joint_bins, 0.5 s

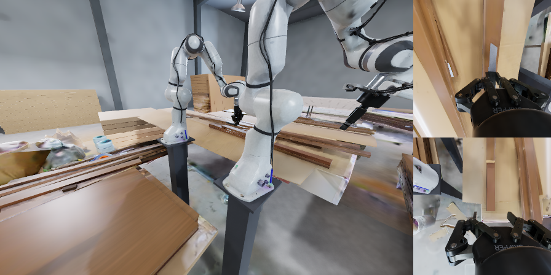R joints -20 -11 -17 -137 15 115 45, 367 -537 565, 2 34 -94, 100 -2 1, 87. L joints 3 8 -32 -140 7 146 -124, 418 92 435, -1 0 -100, -100 3 1, 24. Camera -492 -571 737, 61 71 -36, 76 -65 1

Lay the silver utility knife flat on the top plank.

128 128 128 128 128 128 128 251 128 133 129 127 134 133 124 0
